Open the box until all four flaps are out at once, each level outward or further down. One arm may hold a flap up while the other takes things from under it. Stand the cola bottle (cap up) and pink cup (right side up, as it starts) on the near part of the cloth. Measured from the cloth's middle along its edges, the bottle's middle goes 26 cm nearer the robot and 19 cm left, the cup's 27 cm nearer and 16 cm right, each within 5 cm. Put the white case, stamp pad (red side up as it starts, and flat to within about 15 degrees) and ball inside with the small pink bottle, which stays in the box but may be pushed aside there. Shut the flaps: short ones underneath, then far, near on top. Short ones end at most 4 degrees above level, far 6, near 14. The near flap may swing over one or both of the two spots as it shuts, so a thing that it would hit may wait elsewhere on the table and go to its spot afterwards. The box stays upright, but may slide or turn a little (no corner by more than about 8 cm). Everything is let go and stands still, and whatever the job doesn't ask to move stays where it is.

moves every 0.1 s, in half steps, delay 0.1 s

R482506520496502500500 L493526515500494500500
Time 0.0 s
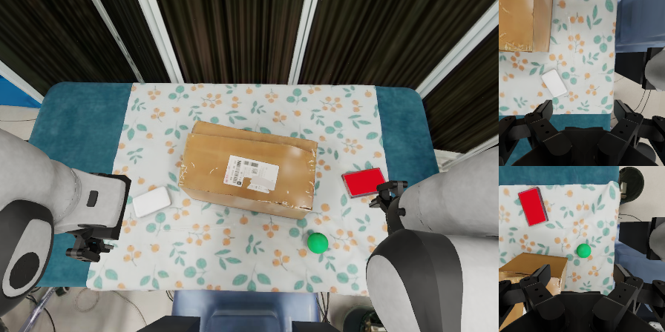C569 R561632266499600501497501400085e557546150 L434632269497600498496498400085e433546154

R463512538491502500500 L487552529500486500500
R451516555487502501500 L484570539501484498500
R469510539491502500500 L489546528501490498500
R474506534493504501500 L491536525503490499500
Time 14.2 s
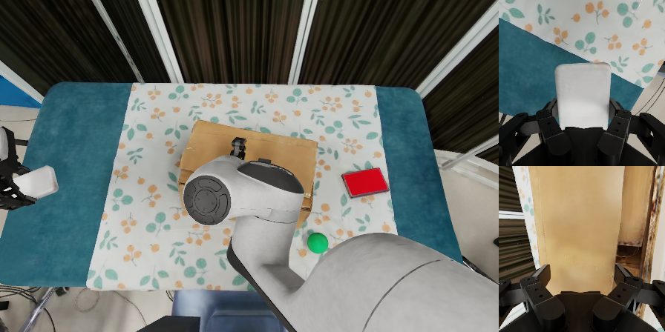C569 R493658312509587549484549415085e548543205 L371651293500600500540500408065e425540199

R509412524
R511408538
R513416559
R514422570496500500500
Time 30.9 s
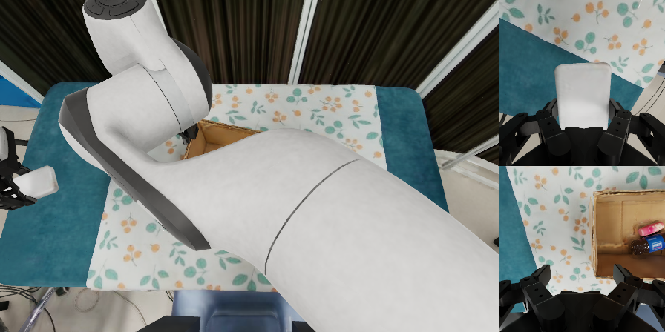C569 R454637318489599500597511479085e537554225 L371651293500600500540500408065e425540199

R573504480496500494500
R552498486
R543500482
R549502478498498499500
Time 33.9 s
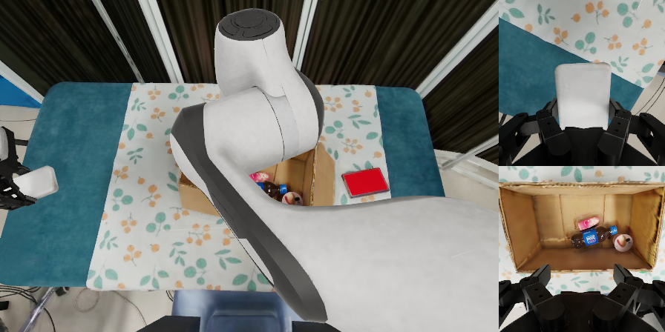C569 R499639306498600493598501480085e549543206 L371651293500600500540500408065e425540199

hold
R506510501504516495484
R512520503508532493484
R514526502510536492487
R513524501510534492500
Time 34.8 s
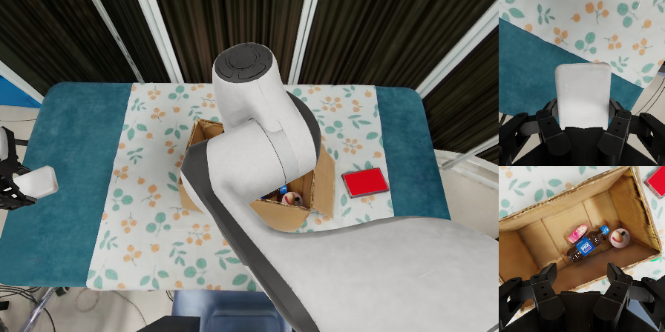C569 R503647307506600504579497439069e548542204 L371651293500600500540500408065e425540199

R513522501510536492500
R514522502510534492500
R515524505509534491500
R513524506507536490500
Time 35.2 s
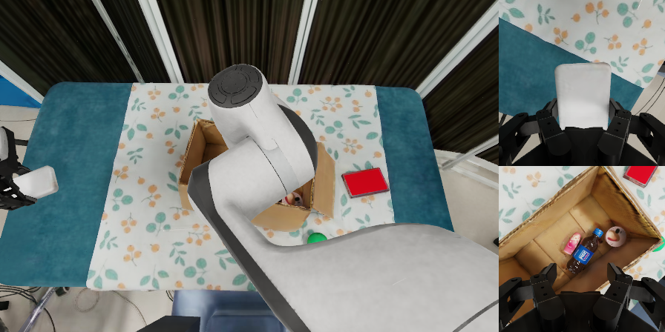C569 R506651307513599508560498420069e548543205 L371651293500600500540500408065e425540199

R513526506505536489500
R512524503506536487500
R514522504506536487500
R513522506504534486500
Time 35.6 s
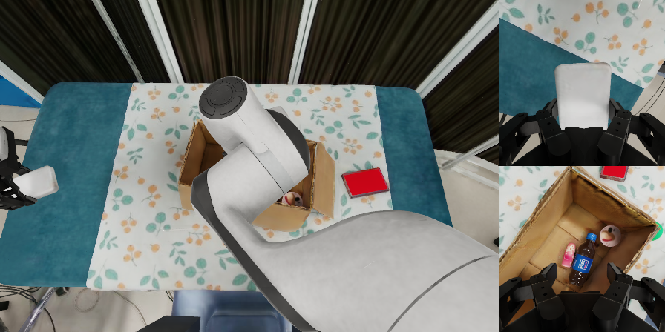C569 R509656307523597507536498407069e547544209 L371651293500600500540500408065e425540199

R513522506501534487500
R513522506501536487500
R513522506502536486500
R513522506502536486500
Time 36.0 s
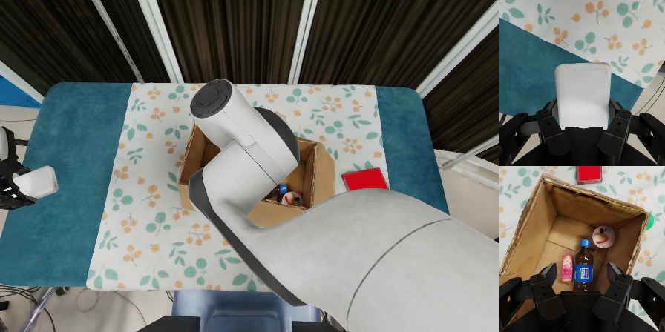C569 R512661307532595500510497400069e545546215 L371651293500600500540500408065e425540199

R511522505501536487500
R514522504501536487500
R514522504499534487500
R511522505498534486500
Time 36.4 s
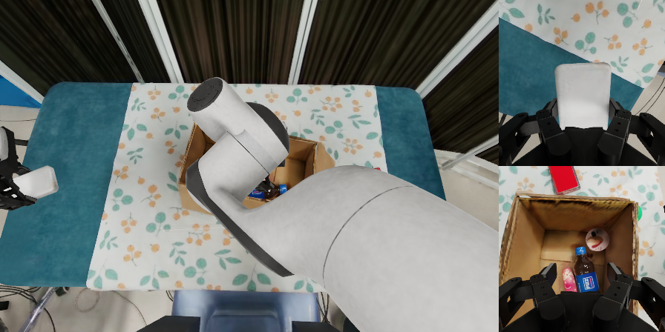C569 R515666307539592491483498402069e543550221 L371651293500600500540500408065e425540199

R511522505497536488500
R511522505496536489500
R512522503493536490500
R510522502492536490500
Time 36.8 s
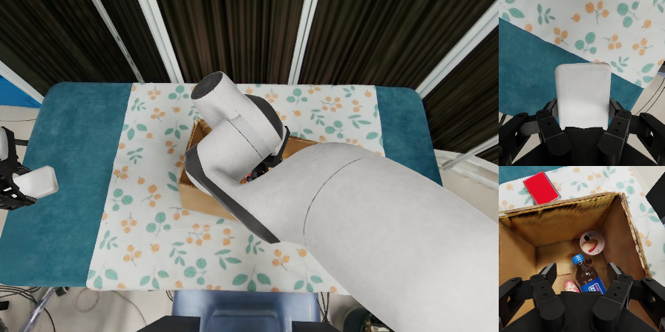C569 R518671307542588478457498410069e541556229 L371651293500600500540500408065e425540199

R509522504492536488500
R509520504494536489500
R503512503496520494500
R503510503495518496500
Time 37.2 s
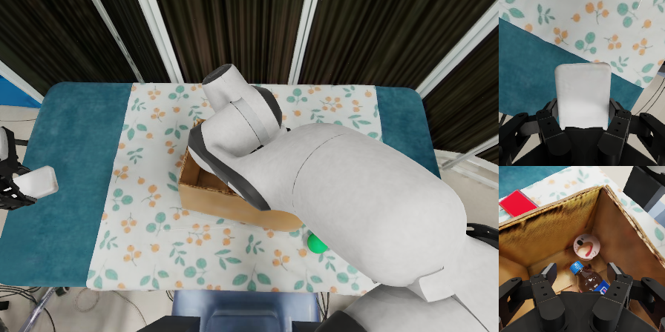C569 R520675307541584464438497422069e539562236 L371651293500600500540500408065e425540199

R504510500496522494500
R508514501494524493500
R505512504498512495500
R502506501497512497500
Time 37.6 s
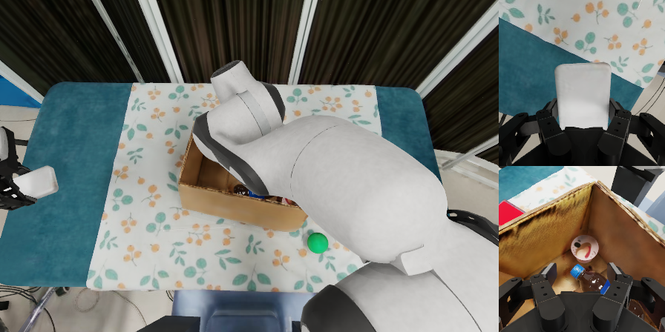C569 R522678307539581457428498431069e538566240 L371651293500600500540500408065e425540199

R502506501498516495500
R507512503496520494500
R506516505496518494500
R502506501497510497500
